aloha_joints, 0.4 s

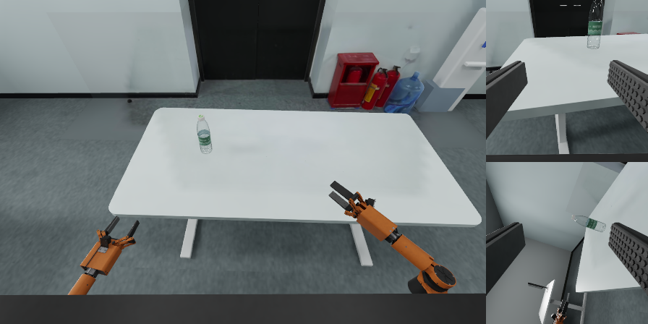R joints 87 -70 -87 -84 118 44 -31, 472 -277 292, 79 62 0, 21 -26 -94, 73. L joints -63 -82 94 -81 10 -31 -13, 467 429 101, 97 -21 -11, -21 -98 0, 72. Torso joints 22. Base. Camera 56 0 889, 66 0 -75, 0 -100 0
[-1.107, -1.423, 1.647, -1.407, 0.167, -0.542, -0.231, 1.00, 1.519, -1.223, -1.511, -1.460, 2.067, 0.769, -0.534, 1.00, 0.022, 0.000, 0.000, 0.000]

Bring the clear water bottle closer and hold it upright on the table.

[-1.107, -1.423, 1.647, -1.408, 0.167, -0.543, -0.231, 1.00, 1.519, -1.223, -1.511, -1.460, 2.067, 0.769, -0.534, 1.00, 0.022, 0.017, -0.011, 0.000]
